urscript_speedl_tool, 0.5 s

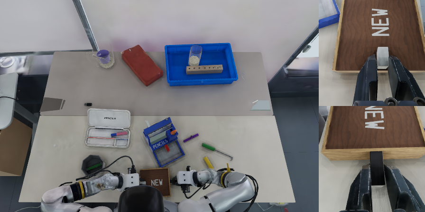R 65 1022 108, -78 62 -5, -6 0 100, 14. L -73 1003 99, 76 65 5, 6 0 -100, 12. Camera 1039, 0 91 42, 100 0 0

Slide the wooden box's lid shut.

speedl(in_tool([0.000, 0.000, 0.000, 0.00, 0.00, 0.00]), a=5) # right
rq_move(175) # right
speedl(in_tool([-0.001, -0.001, 0.000, 0.01, 0.00, 0.02]), a=5) # left
rq_move(173) # left
